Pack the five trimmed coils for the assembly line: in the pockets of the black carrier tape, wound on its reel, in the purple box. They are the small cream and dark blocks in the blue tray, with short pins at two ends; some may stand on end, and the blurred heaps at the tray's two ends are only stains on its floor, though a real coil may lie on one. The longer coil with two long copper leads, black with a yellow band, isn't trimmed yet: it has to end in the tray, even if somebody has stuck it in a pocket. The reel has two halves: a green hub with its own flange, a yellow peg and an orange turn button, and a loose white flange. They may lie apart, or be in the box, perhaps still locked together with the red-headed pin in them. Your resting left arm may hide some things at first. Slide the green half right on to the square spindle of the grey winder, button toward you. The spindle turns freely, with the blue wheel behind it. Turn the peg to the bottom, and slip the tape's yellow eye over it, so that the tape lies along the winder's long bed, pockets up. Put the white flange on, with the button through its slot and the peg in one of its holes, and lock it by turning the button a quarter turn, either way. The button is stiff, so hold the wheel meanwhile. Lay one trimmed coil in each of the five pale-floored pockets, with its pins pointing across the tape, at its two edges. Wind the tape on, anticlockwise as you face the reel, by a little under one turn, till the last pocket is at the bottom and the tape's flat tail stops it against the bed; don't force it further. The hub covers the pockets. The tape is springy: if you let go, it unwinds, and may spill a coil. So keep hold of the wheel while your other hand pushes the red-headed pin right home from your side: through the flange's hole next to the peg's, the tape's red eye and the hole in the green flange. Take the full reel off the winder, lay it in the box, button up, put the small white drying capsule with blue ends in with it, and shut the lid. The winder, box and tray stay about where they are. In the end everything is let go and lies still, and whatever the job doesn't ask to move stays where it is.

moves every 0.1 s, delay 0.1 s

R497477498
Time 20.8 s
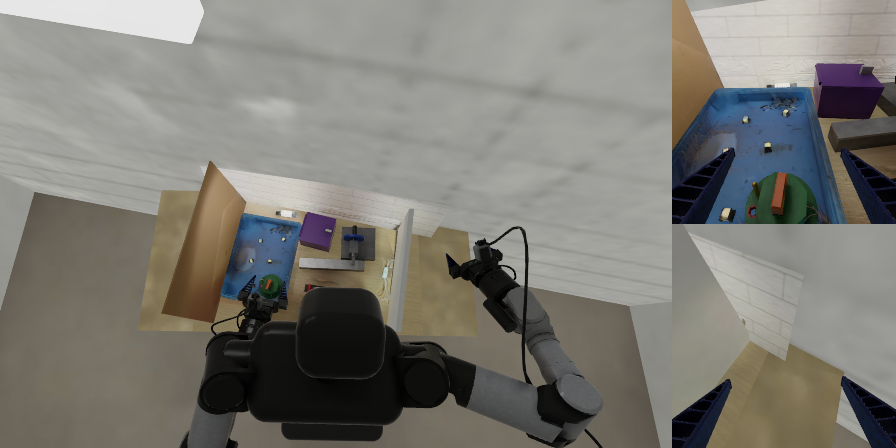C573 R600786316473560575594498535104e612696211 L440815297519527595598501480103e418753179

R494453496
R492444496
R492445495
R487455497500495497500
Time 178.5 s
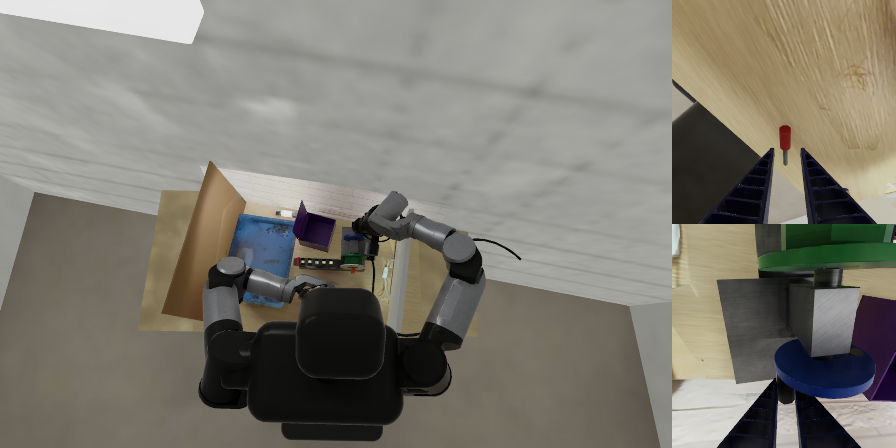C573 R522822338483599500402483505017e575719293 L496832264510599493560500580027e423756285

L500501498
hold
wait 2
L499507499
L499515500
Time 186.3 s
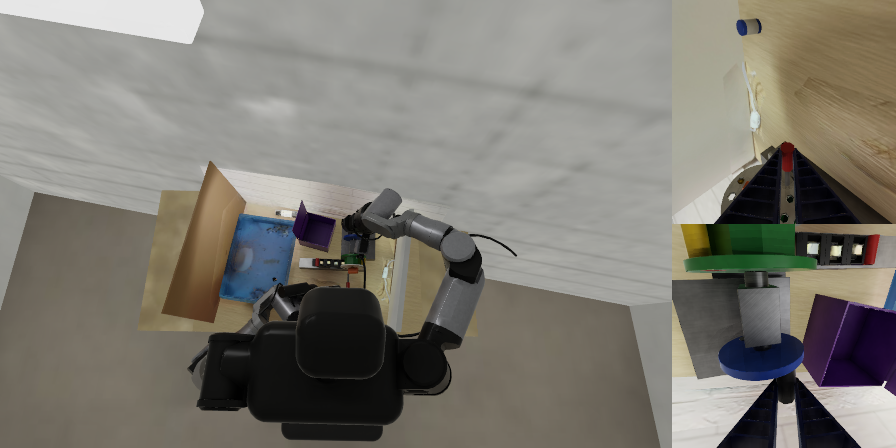C573 R510816339475597501403475505017e573718294 L510827287570569518430571504012e412777227

R491511500500500503490
R494510500
R497511499
R498513499
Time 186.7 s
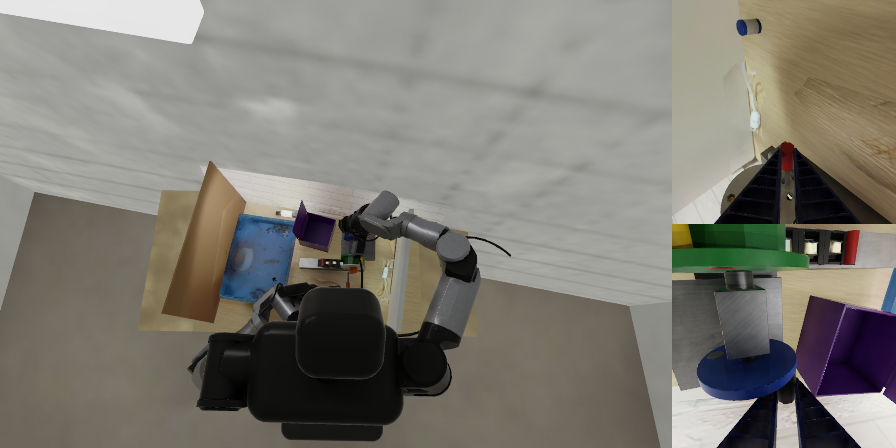C573 R507820339472596501404472504017e571721294 L510827287570569518430571504012e412777227

R499512499
R502512499
R505513499
R505511499
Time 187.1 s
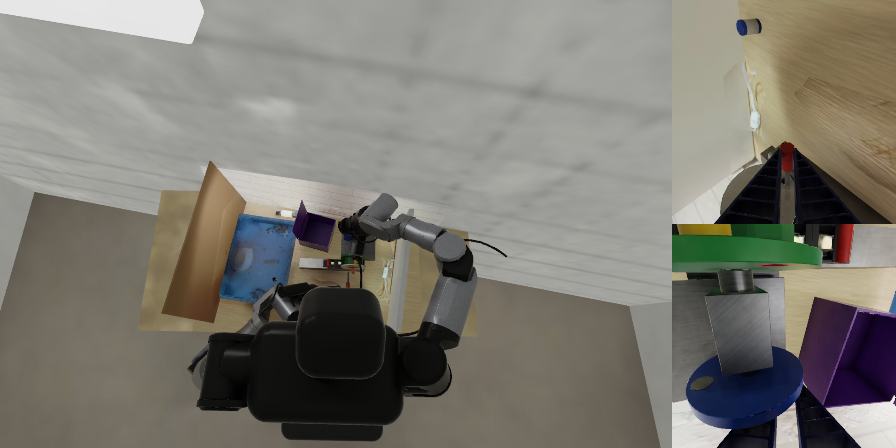C573 R508824339472596501404472504017e570724294 L510827287570569518430571504012e412777227

R508510499499500498490
R511510499499500497490
R511508499500500497490
R511505499500500497490
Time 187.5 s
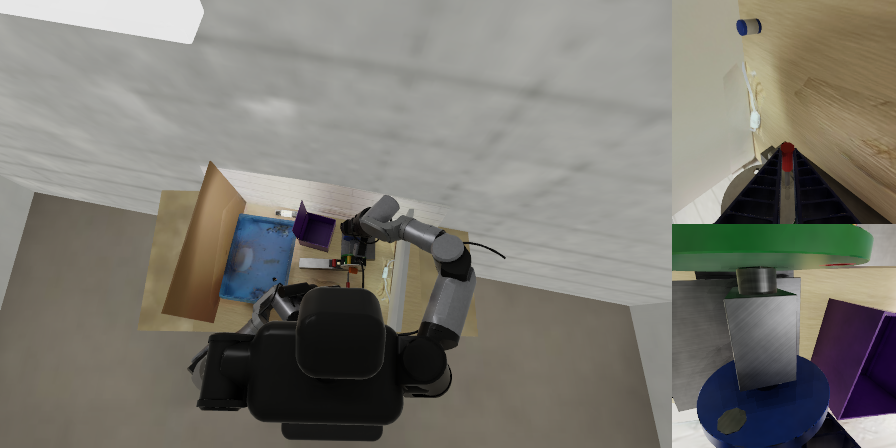C573 R511828339475597501403475504017e570725294 L510827287570569518430571504012e412777227

R509502499
R508501499499500498490
R507500499
R504499500500500498490
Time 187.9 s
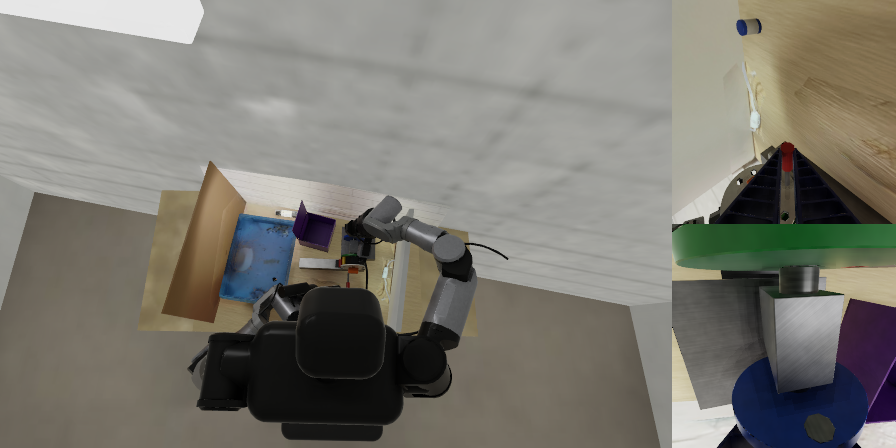C573 R515829339478597500403478504017e571725293 L510827287570569518430571504012e412777227

R505498500
R504498499
R504498499500500499490
R503498500
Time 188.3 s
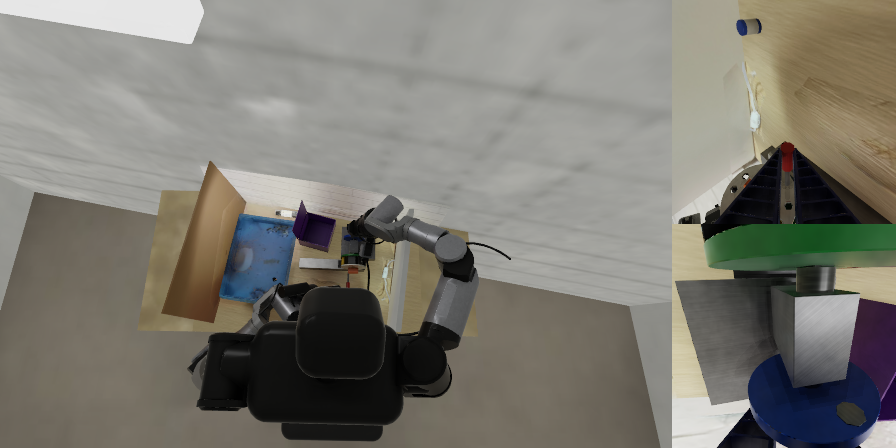C573 R518829339480598501402480505017e572724293 L510827287570569518430571504012e412777227

R503498500
R503498500500500499490
R507494499500500498490
R511489499500500497490
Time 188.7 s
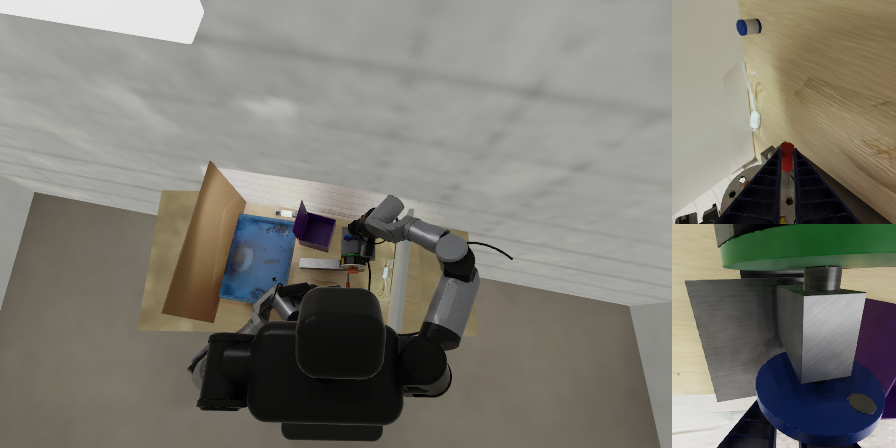C573 R519828339481598501402481505017e572723293 L510827287570569518430571504012e412777227

R507492499
R501497500
hold
hold
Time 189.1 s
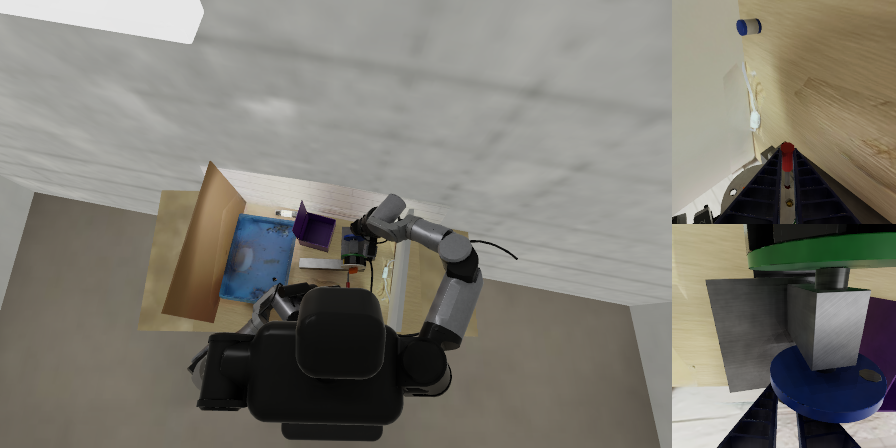C573 R521826338483599501402483505017e574721293 L510827287570569518430571504012e412777227

L501501502
L502502504
L502502506
L501501507
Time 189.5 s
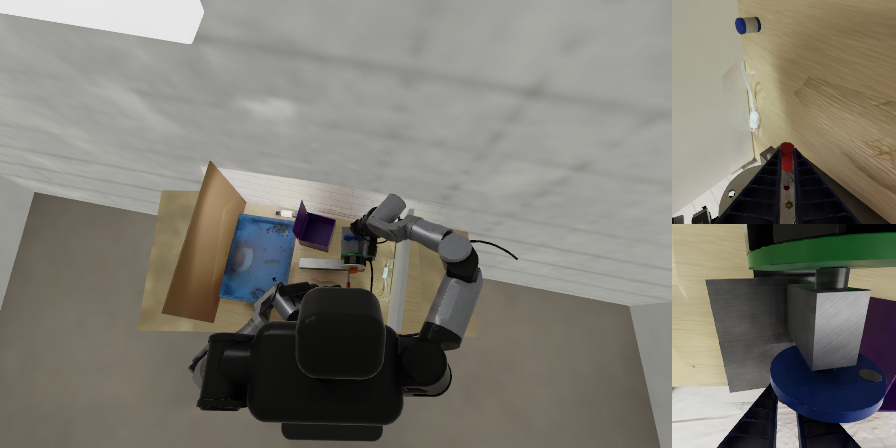C573 R521826338483599501402483505017e574721293 L510828288570569518430571503012e412777228

L500500507
L500500507e506502501
L500500506e507502501
L500500506
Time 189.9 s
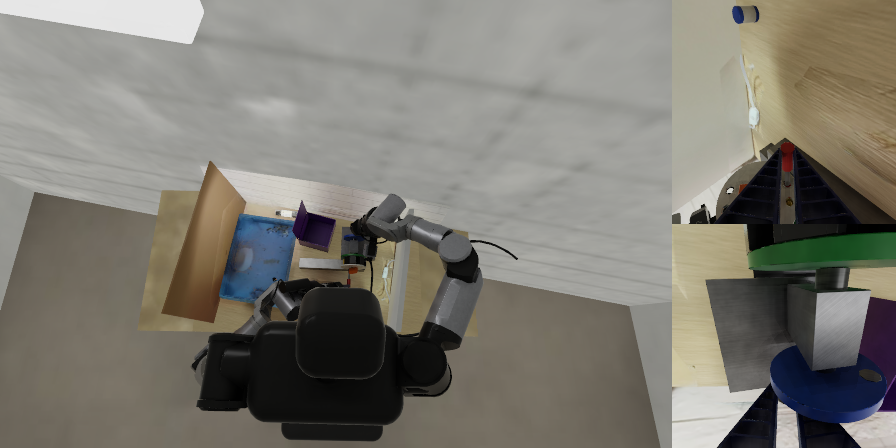C573 R521826338483599501402483505017e574721293 L510828291571569518430571504012e414778229

L500500506
L500499507
L500500506
L500500506
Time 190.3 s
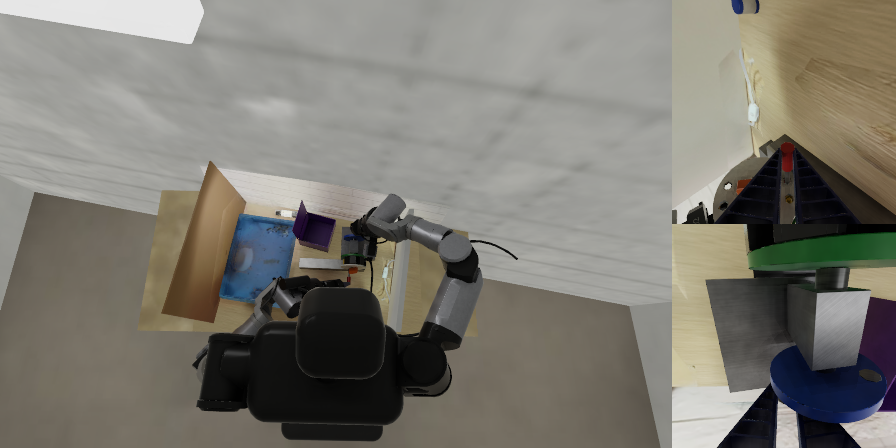C573 R521826338483599501402483505017e574721293 L511828293570569518430571503012e414778231

L500500507
L500500507
L500500507
L500500506
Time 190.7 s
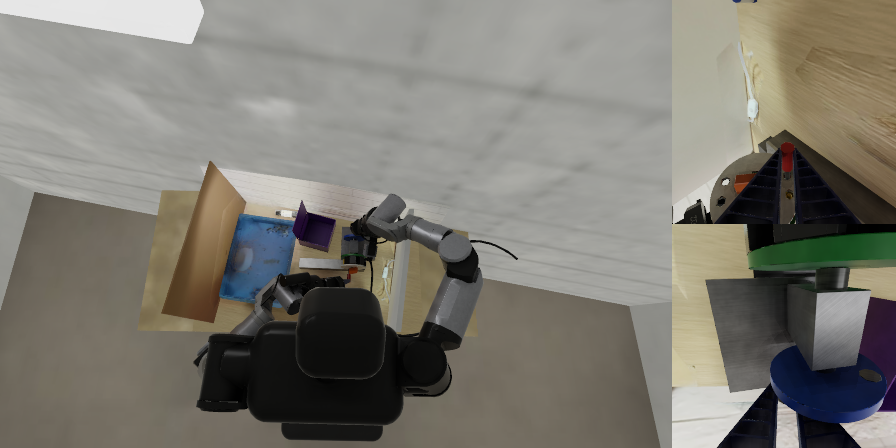C573 R521826338483599501402483504017e574721293 L511828295571569518430571503012e415778233

L500500507
L500500506
L500500506
L500500506
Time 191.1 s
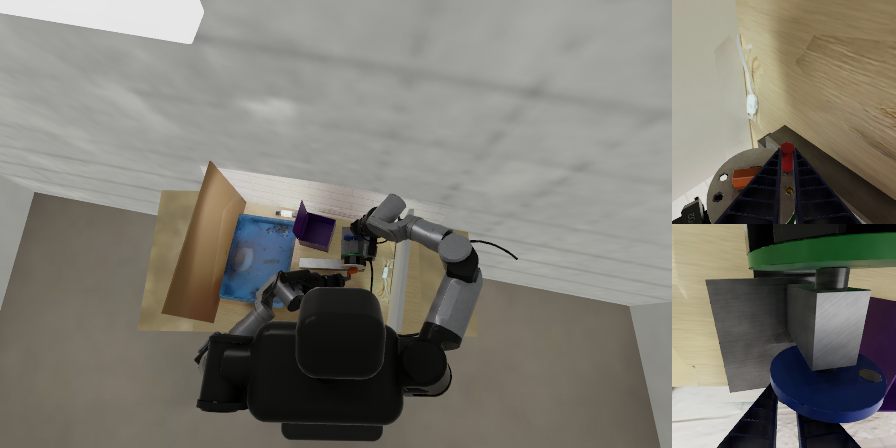C573 R521826338483599501402483504017e574721293 L511828298571569518430571503012e415778235

L500500507
L500500507
L500500507
L499500506
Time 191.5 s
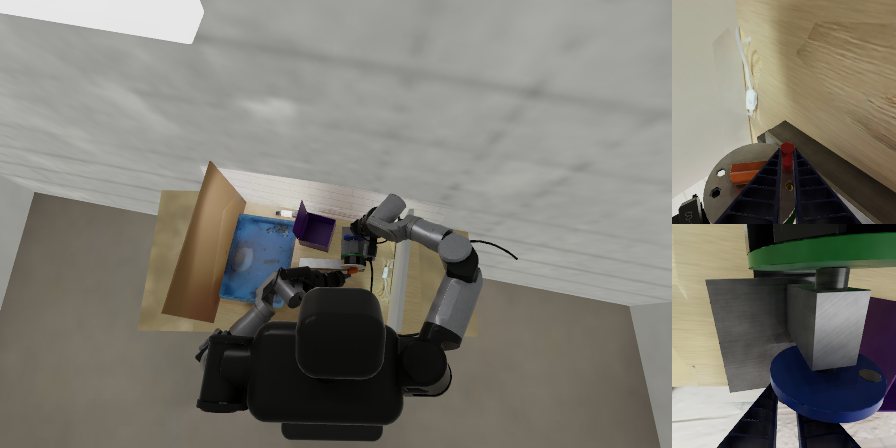C573 R521826338483599501402483504017e574721293 L511828300571569517430571503012e416778237

L499500505
L500500500500500500490
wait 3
L500500501500500500514
L500500501500500500509
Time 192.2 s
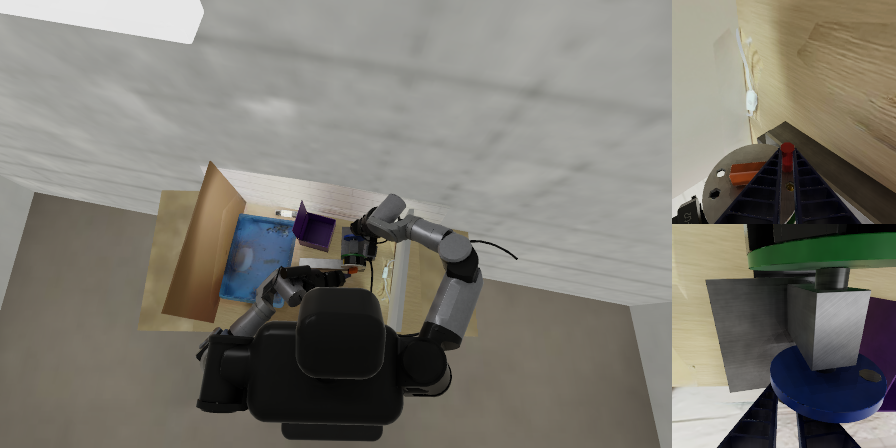C573 R521826338483599501402483504017e574721293 L511828300571569517430571503014e416778237

L500500500500500500507
hold
L488488497501500500500
L477477494502499501500
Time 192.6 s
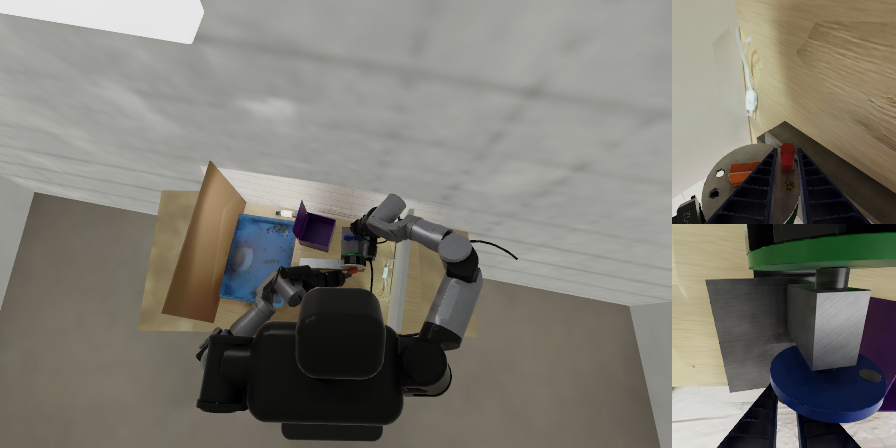C573 R521826338483599501402483504017e574721293 L510826299571569517430571503021e415778235

L484470492506494498521
L498466491509490494521
L506479496507491494512
L509493504505494495500e516503478
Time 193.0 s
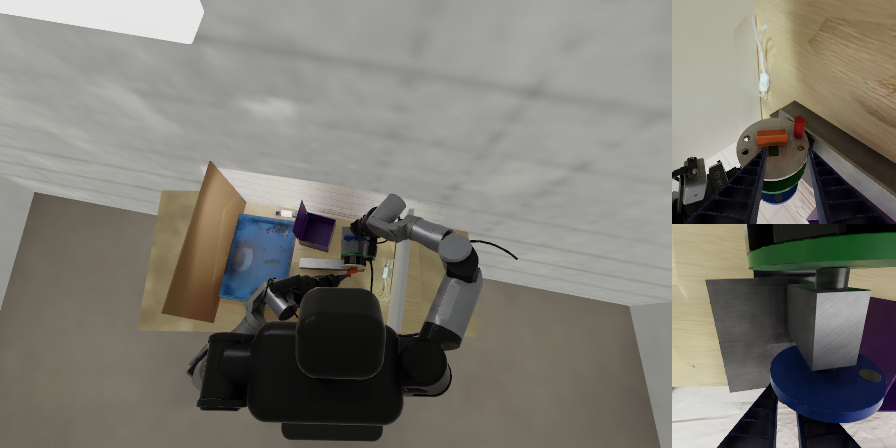C573 R521826338483599501402483504017e574721293 L506815298571563532433574503042e412777225

L507500506503496497500e514503488
L504502505502497498500
L504501505502498498500
L504502504502498499500
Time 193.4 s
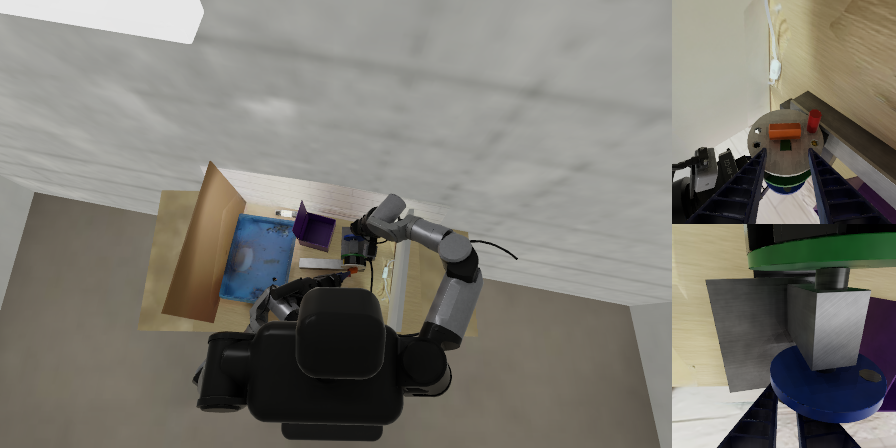C573 R521826338483599501402483504017e574721293 L508815301572558538436577503042e416777220

L504501504502497499500
L505501503502498498500
L503501502
L501502500
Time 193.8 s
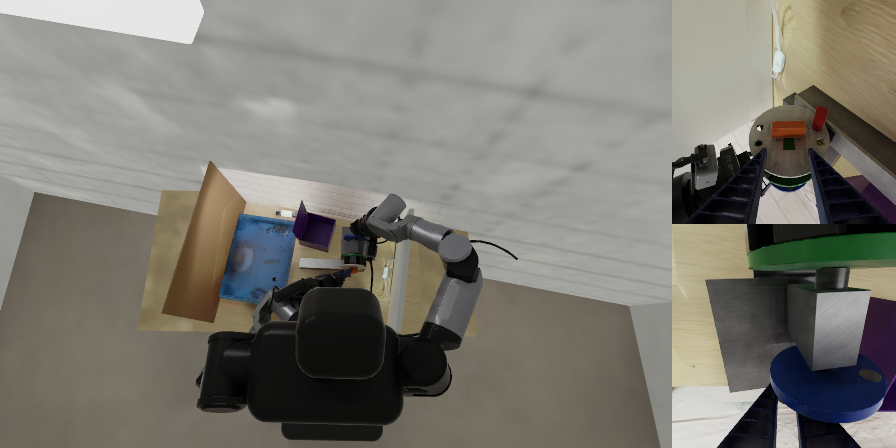C573 R521826338483599501402483504017e574721293 L510815302572556542437578504042e418778219

hold
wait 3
L505503501
L508506501
L508506501
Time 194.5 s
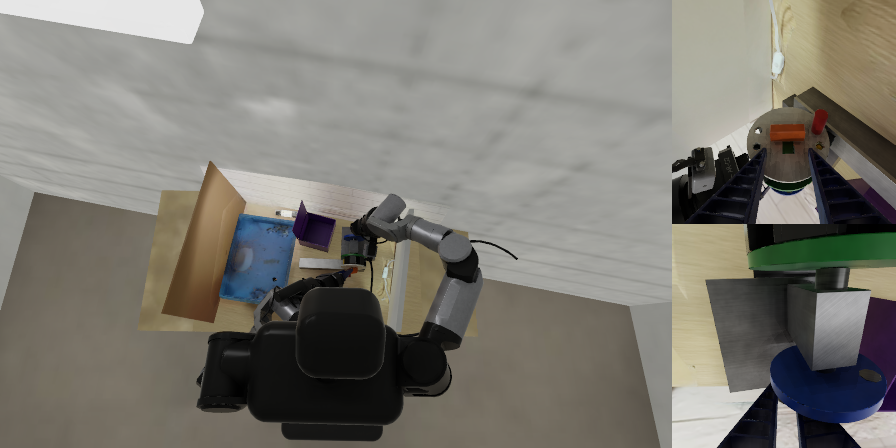C573 R521826338483599501402483504017e574721293 L511817303572556542438578504042e419778219

L506505501
L505504501
L505504501501499500500
L505504501
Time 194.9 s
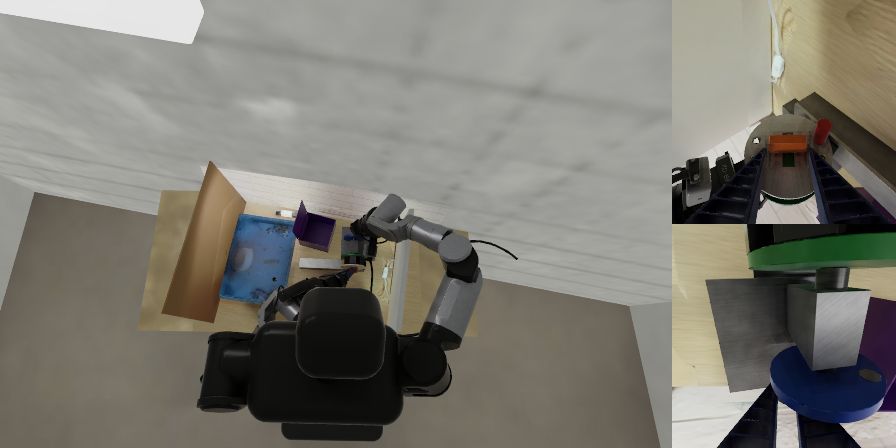C573 R521826338483599501402483504017e574721293 L513818303572555543438578504042e421779220

L505505499e497500506
L503504499e494500507
L501502499500501501460
L500500500500500500460
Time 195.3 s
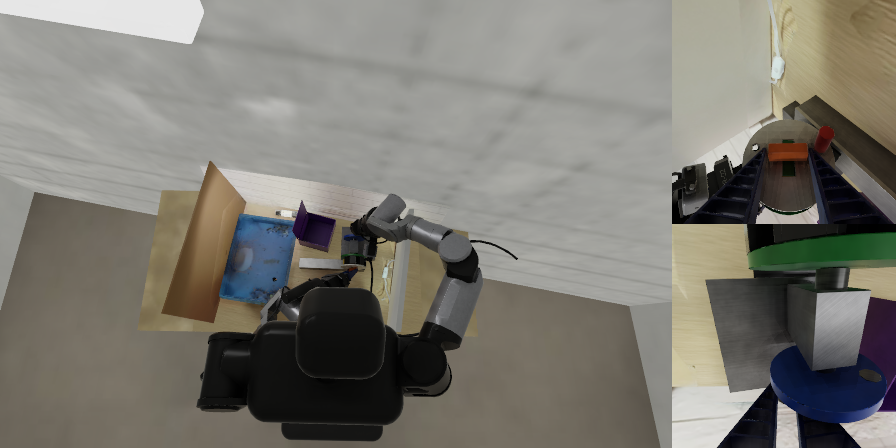C573 R521826338483599501402483504017e573721293 L515820303572555543437578504036e421779221

L500500500500500500465
L500500500500500500465
L500500500500500500465
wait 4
R500499500499500500516
R500499500499500500516
R500499500500500500513
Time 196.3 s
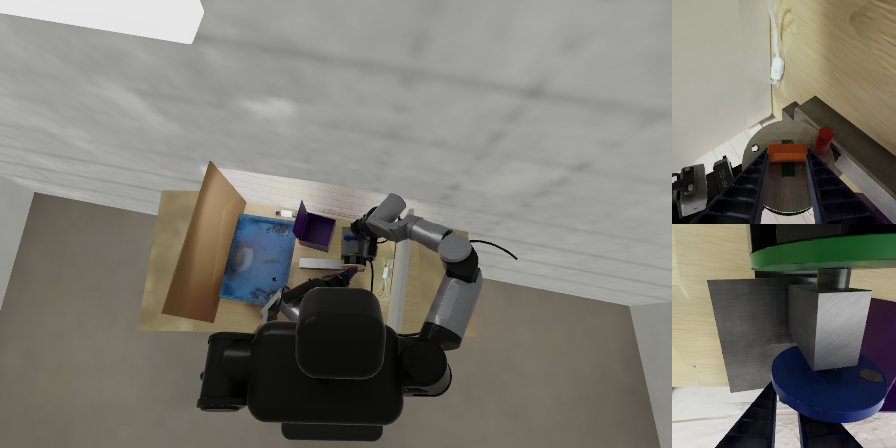C573 R522826338484599500401484504031e574721293 L515820303572555542437578504036e421779221

R496499500
R498486501
R500472502
R500462504
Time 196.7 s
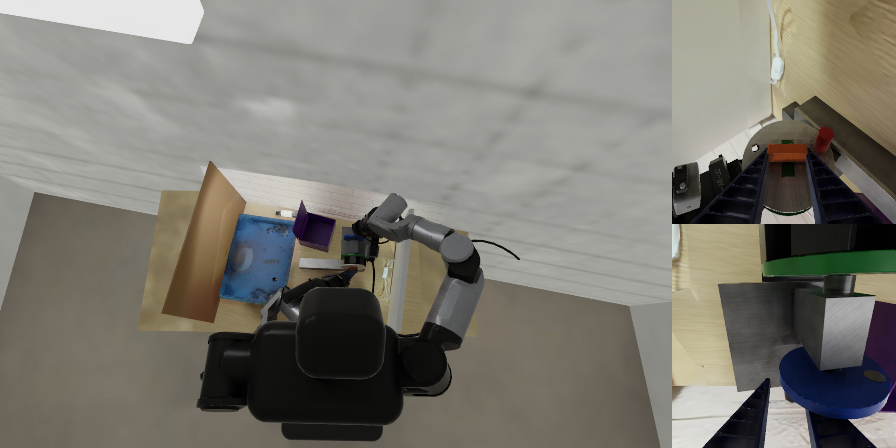C573 R524821338484599500401484504032e575718293 L515820303572555542437578504036e421779221

R498460503
R498455504
R497451506
R497448507
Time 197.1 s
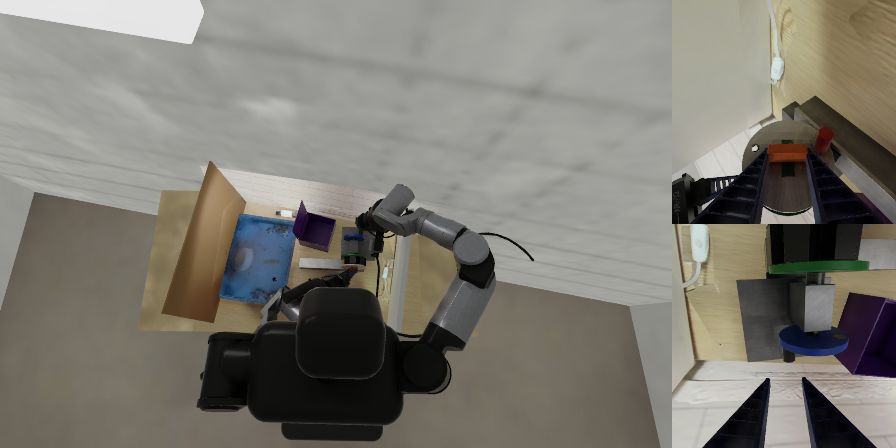C573 R525805339484599499401484505032e579709291 L515820303572555542437578504036e421779221

R497447507
R498446507
R497446506
R497447507
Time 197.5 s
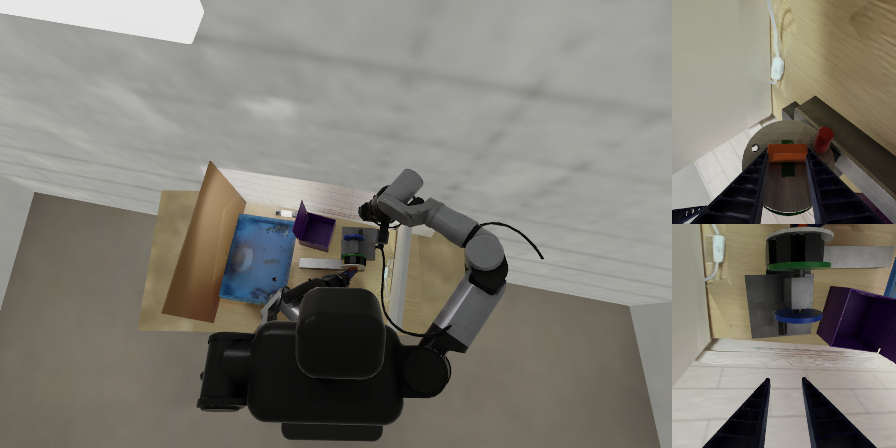C573 R526784340484599499401484505032e581699289 L515820303572555542437578504036e421779221

R498447508
R497467506e496480497
R496487503e497488498
R498498501
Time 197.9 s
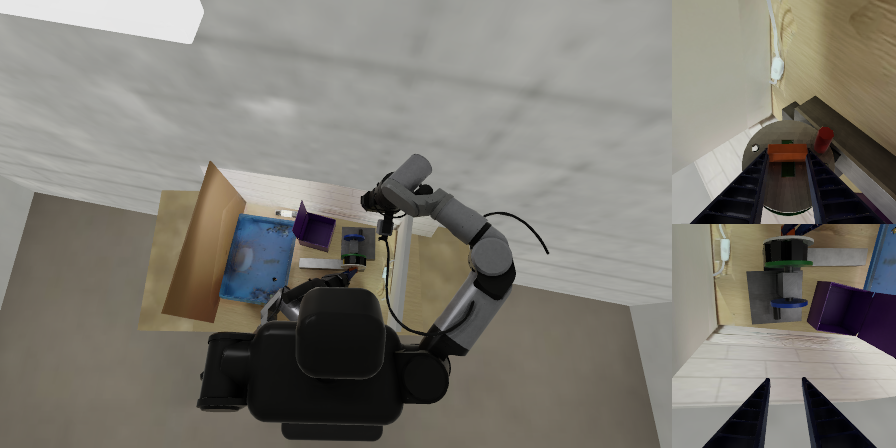C573 R527771342484599500401484505032e580693288 L515820303572555542437578504036e421779221

R496498501
R495497501
R495497501
R495497501
R496498501
R496498501
R497498501
R497498501
R497498500
R497499500
R498499500
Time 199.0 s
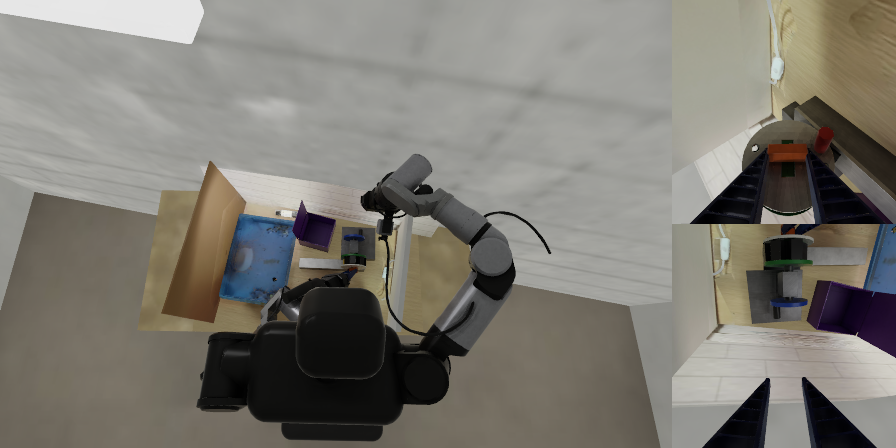C573 R526771342483599500401483504032e580692288 L515820303572555542437578504036e421779221

hold
hold
L499500493
L499500485
L500500481
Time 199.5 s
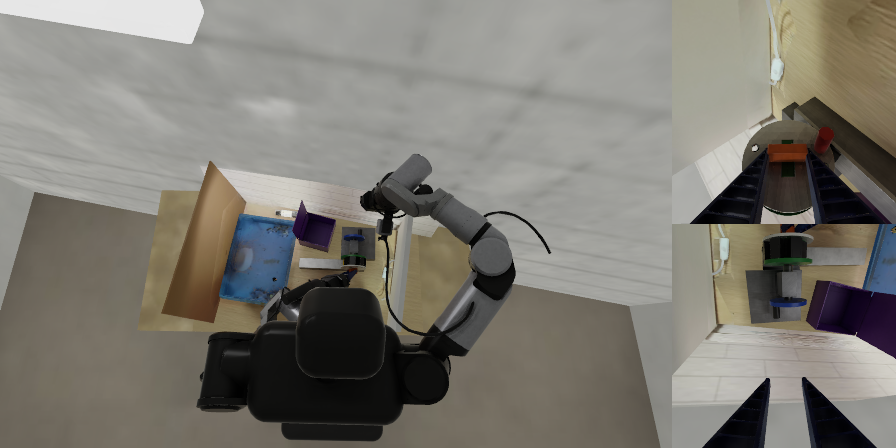C573 R526771342483599500402483504032e580692288 L515820301571555543437578504036e420778219

L500500481
L497498482500502501490
L495496484501504503490
L491490490504509507490
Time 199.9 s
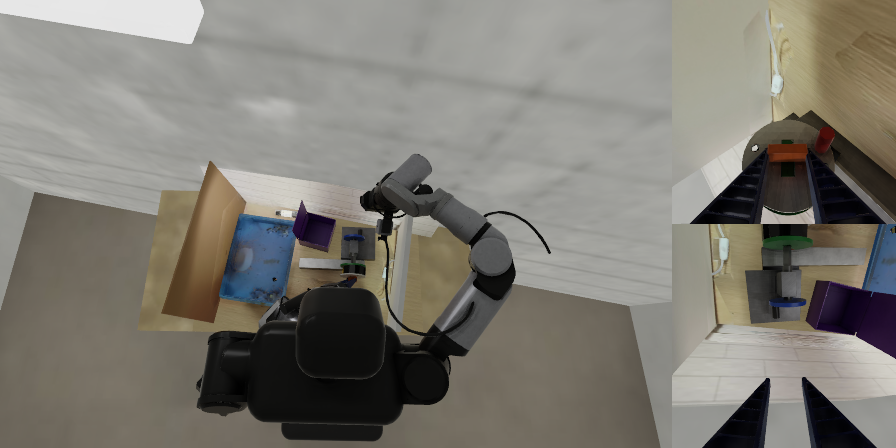C573 R526771342483599500402483504032e580692288 L513820293571557541435576506036e417777216

L488483494506513510490
L486480499508514511490
L486480501508514511490
L485482504508513512490
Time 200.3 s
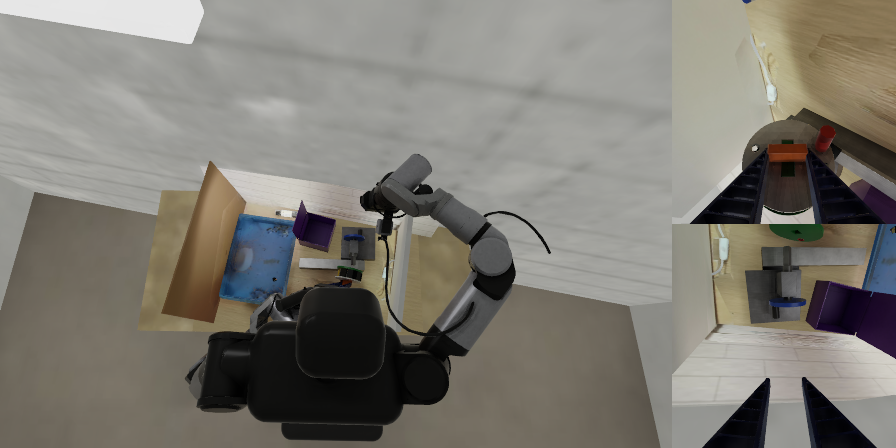C573 R526771342483599500402483504032e580692288 L507815291568566532427563525036e410775223

L486482507509513512490e489498526
L487483509510513512490e491497528
L486484512510512512490
L487486514509512512490
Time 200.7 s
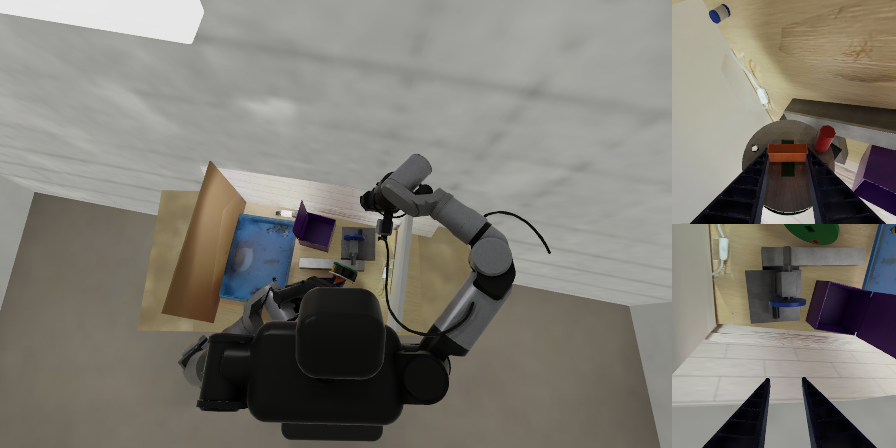C573 R526771342483599500402483504032e580692288 L501810293561574528424545546036e405773235

L488487515509513511490
L489488517509513511490
L489490518509513512490
L491491518509514511490
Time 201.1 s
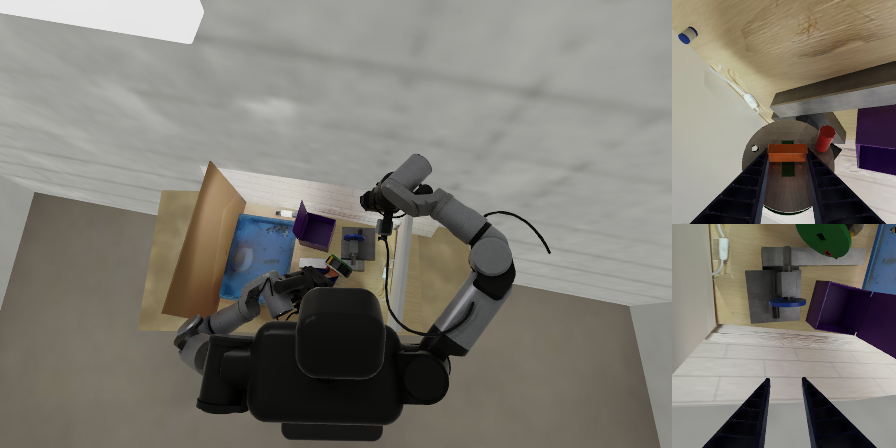C573 R526771342483599500402483504032e580692288 L496806299553581527428525565036e401769249

L490492518509514511490
L490493519509513511490
L491494519509514511490
L492495518508514511490
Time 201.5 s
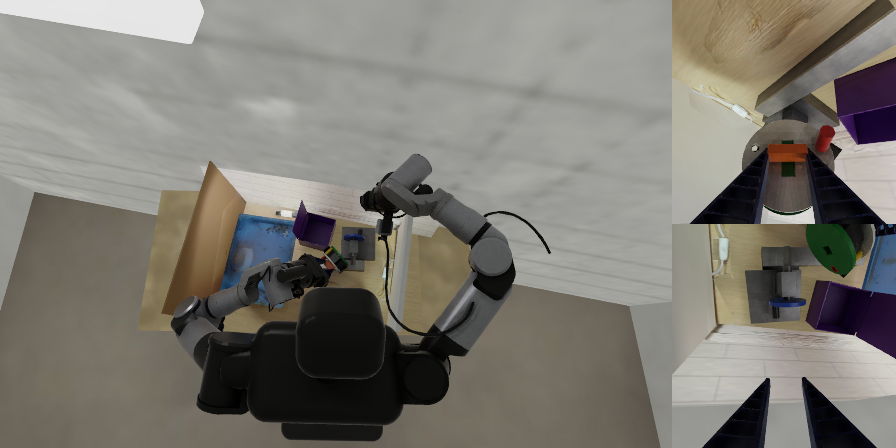C573 R526771342483599500402483504032e580692288 L492803306545585527441505581036e400764262

L493495519508514511490
L494496518508514511490
L493496518508514511490
L494497518508514511490
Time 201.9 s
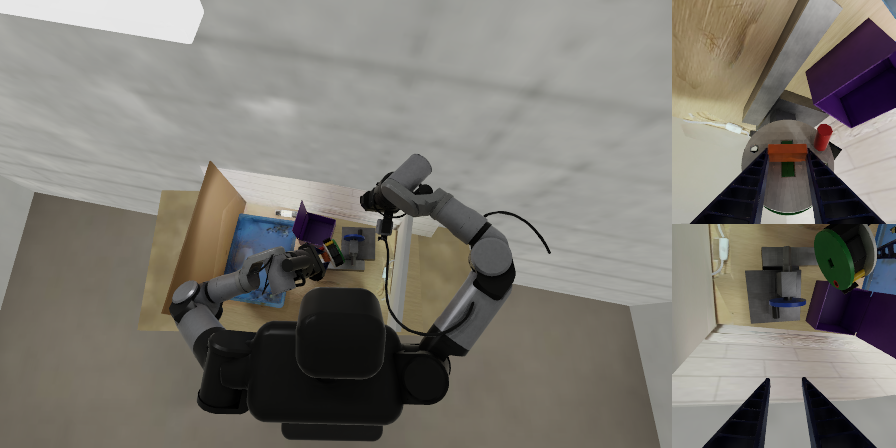C573 R526771342483599500402483504032e580692288 L489802313537588528460488591036e401757271

L494497518508514511490
L495497516507515511490
L495498517507514511490
L496498517508514511490e507491513
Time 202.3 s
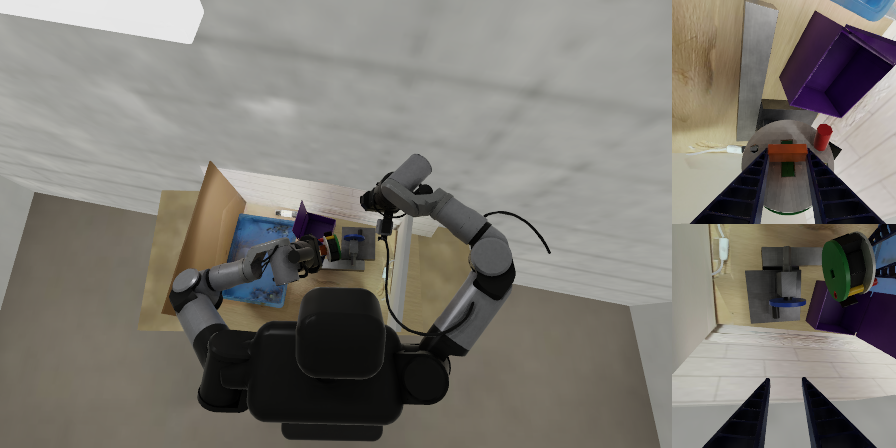C573 R526771342483599500402483504032e580692288 L487801320529590531484473595036e403752278

L496498515508514511490
L498498514507514511490
L497499515507514511490
L498499514507514511490
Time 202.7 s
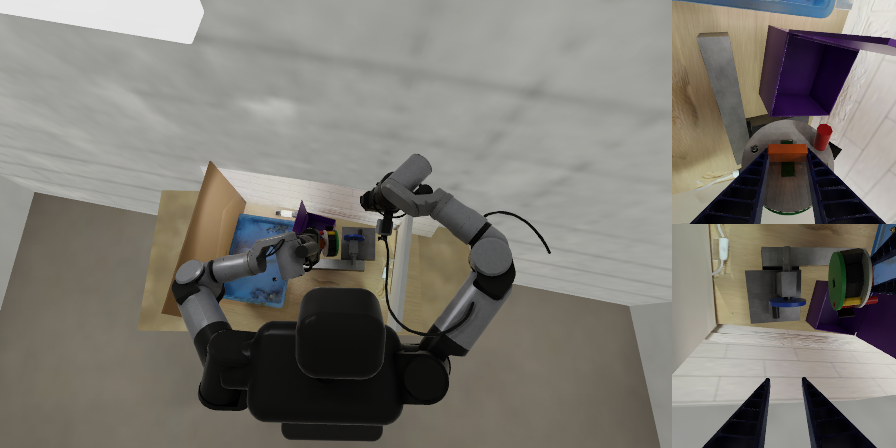C573 R526771342483599500402483504032e580692288 L485801325521591536509462592036e406748284

L498499514508513512490
L498499513508513512490
L499499512507514512490
L498499512507513513490
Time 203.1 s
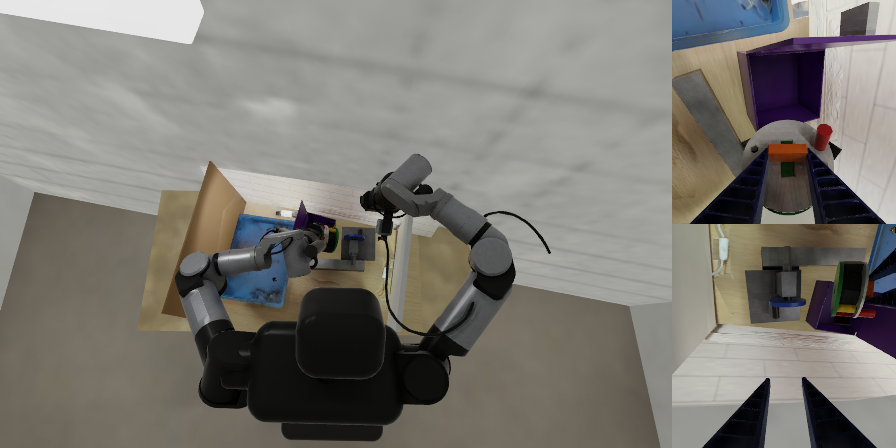C573 R526771342483599500402483504032e580692288 L484801331513590542535456583036e409744288

L499499512507513513490
L499500510507513513490
L499500510507512513490
L499501509507512514490
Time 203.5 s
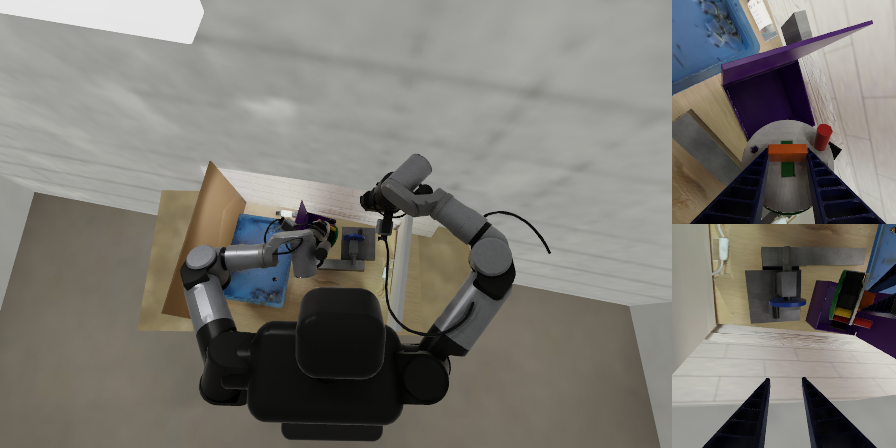C573 R526771342483599500402483504032e580692288 L483802335505587550557457570036e413741292

L499501510507512514490
L499501509507511514490
L499500509507511514490e514488510
L499501507507511515490e516487510
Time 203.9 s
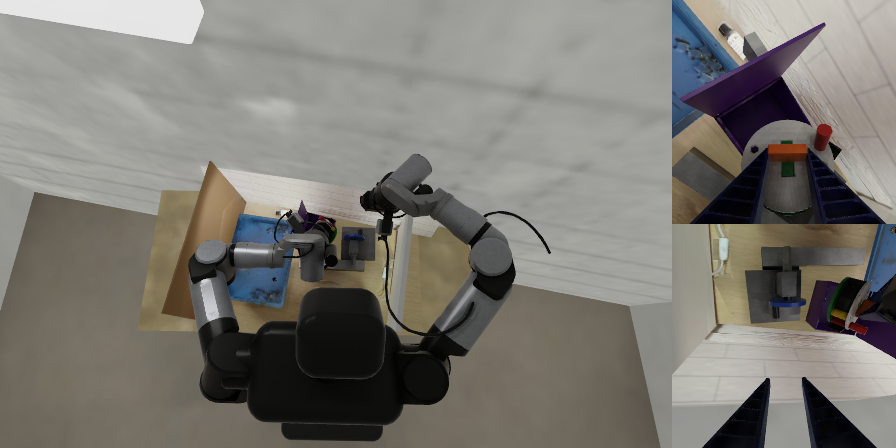C573 R526771342483599500402483504032e580692288 L482803338497581558576464554036e419738295

L499500509507511516490
L499501507507510516490
L498501508507509516490
L499501504504505510490
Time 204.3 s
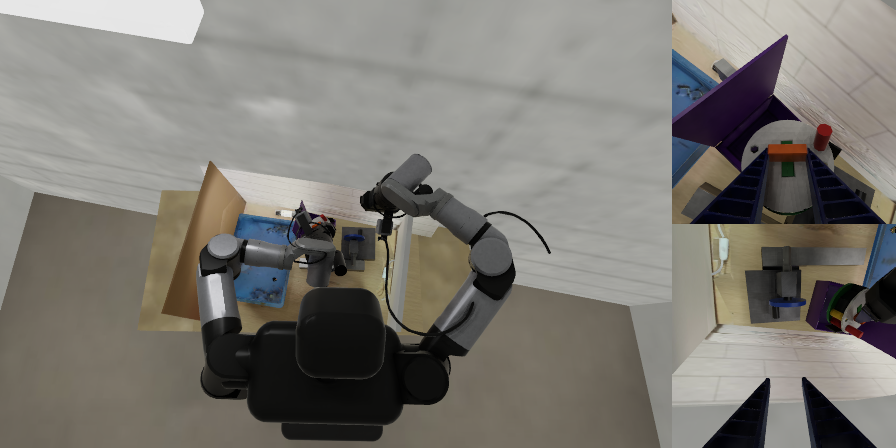C573 R526771342483599500402483504032e580692288 L482803341488573567590479539036e426735297

L499500505504504509490e514491505
L498500506506506513490e519489506
L499500504504505510490
L499500505504505511490
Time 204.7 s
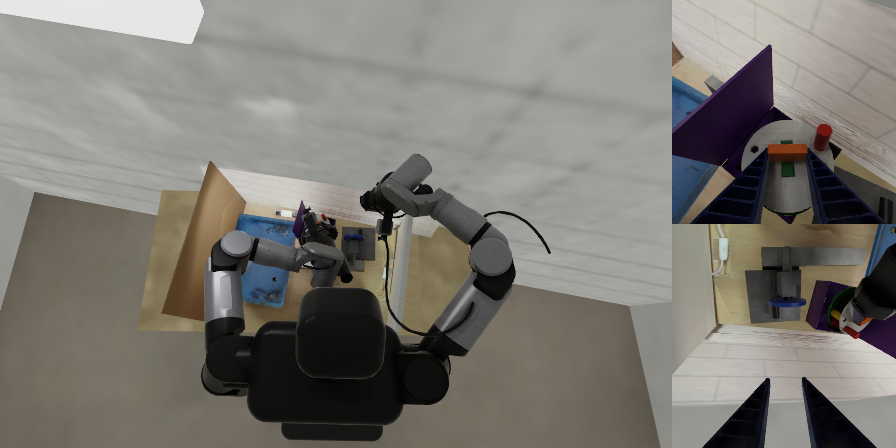C573 R526771342483599500402483504032e580692288 L481804343483567572594489532036e432733299

L498500506506506514490
L500501504505505510490
L499500502502502504490e508492502
L500498502e504491503
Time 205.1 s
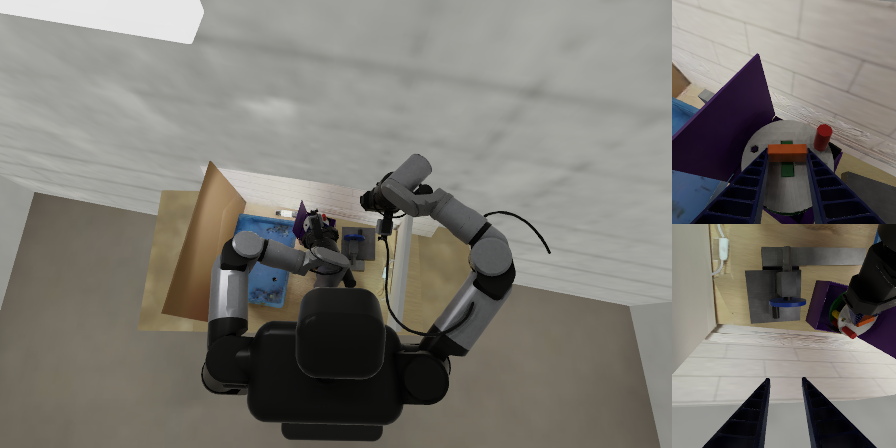C573 R526771342483599500402483504032e580692288 L480805344479560577597500526036e437732299

L501497502
hold
hold
L500506501499500499490
L500513501497501499490
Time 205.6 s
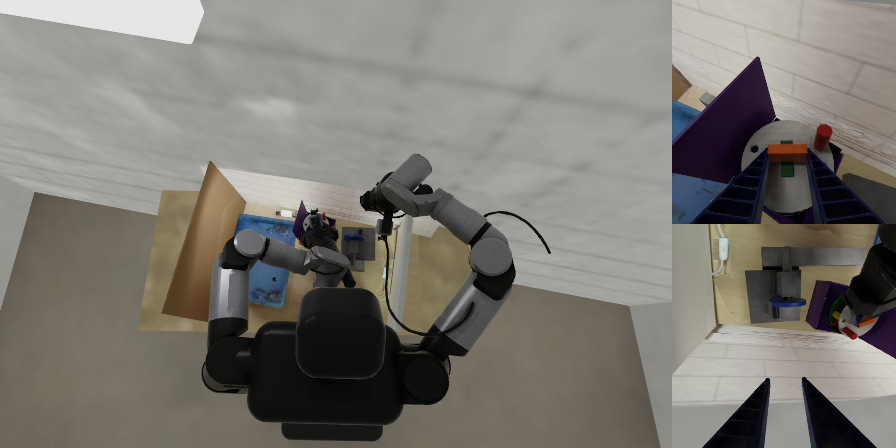C573 R526771342483599500402483504032e580692288 L481805344480561577597500525036e437732299

L498525501
L498533501
L499525499
L499523499
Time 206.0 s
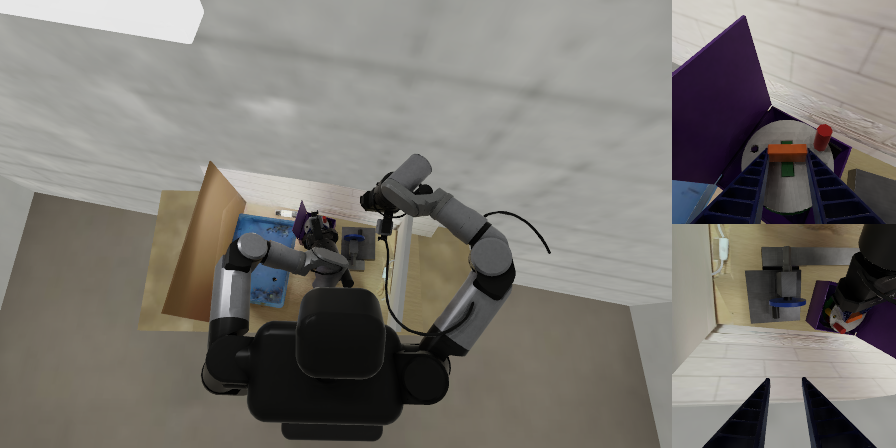C573 R526771342483599500402483504032e580692288 L480815344481563576597500524036e438736298

L500530501
L498524498
L498513500
L500511501
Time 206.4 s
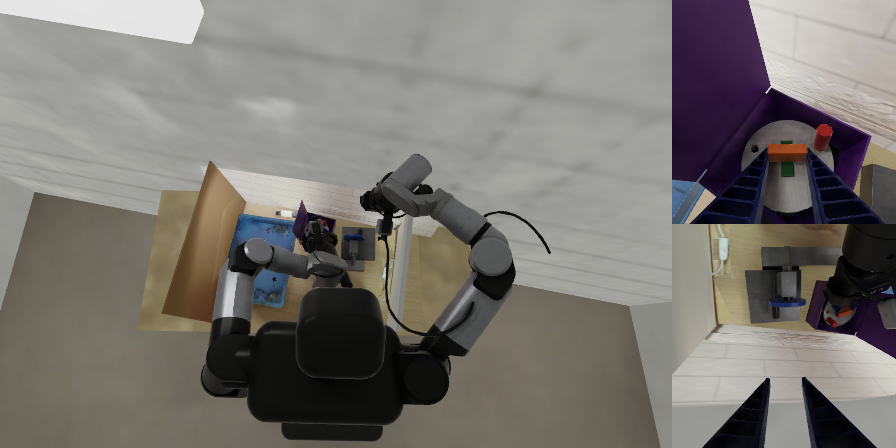C573 R526771342483599500402483504032e580692288 L480823345481562576597500524036e440741296

L500509499
L499503499e498507497
L500500500500500500514e498506497
L499501500500499500508
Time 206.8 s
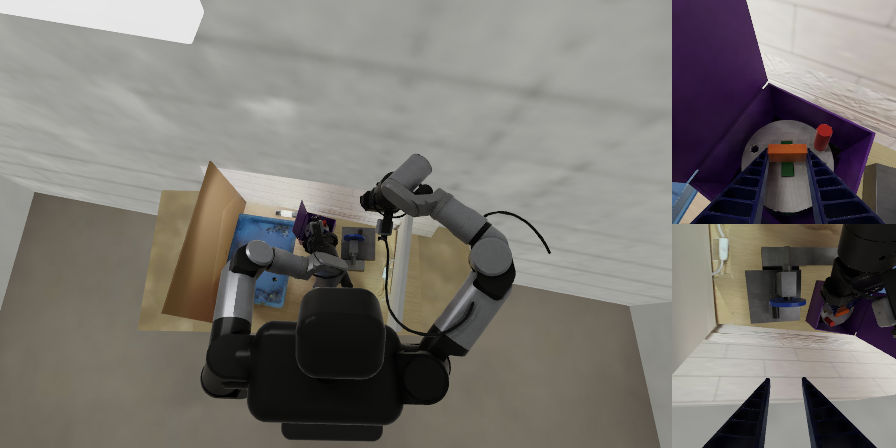C573 R526771342483599500402483504032e580692288 L481826345481562576597500524036e440743295

L500500500500499500506
hold
hold
hold
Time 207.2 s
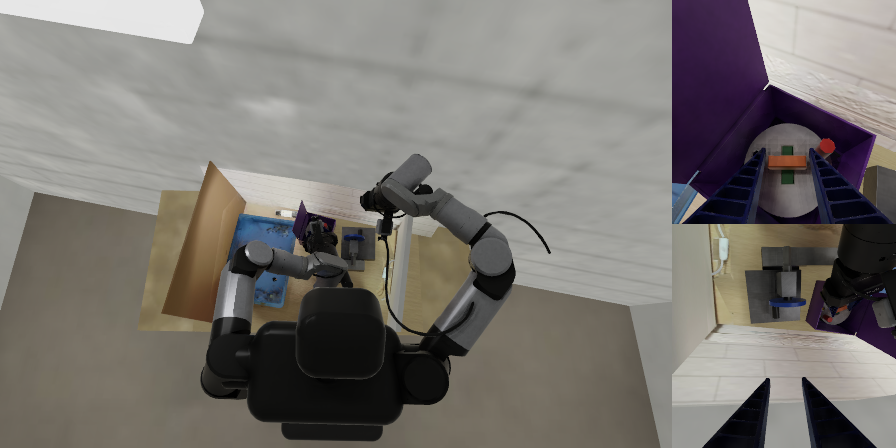C573 R526771342483599500402483504032e580692288 L480825345480562576597500525043e440743295

hold
L500492498
L500483498
L501478500
L502479500
L505491503
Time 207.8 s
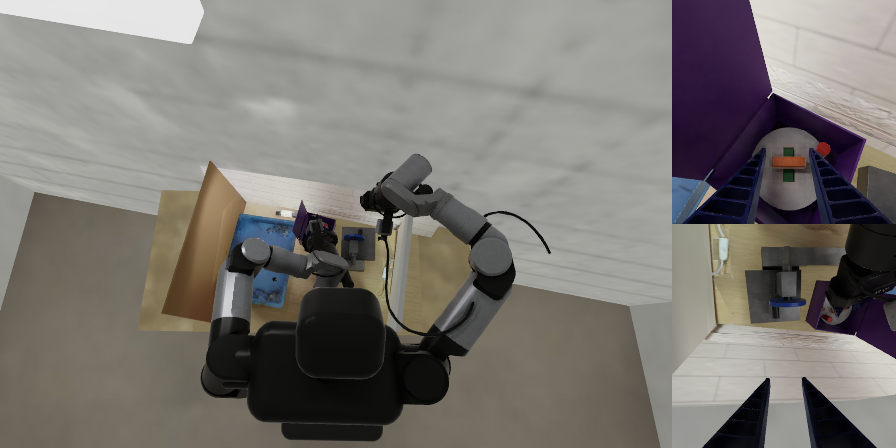C573 R526771342483599500402483504032e580692288 L480818344480562576597501525043e439741296

L508503506
L505508505
L501508502
L500508500
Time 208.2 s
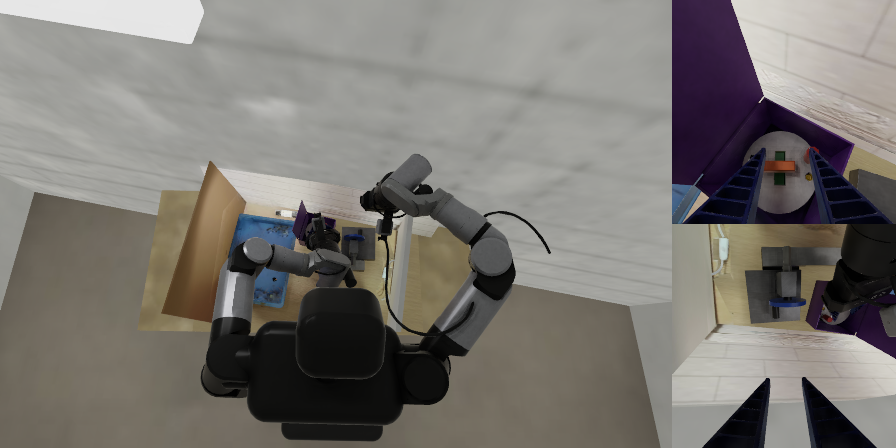C573 R526771342483599500402483504032e580692288 L482820346480562576597500525043e440741296

L500508499
L500508500
L500508500
L500506499
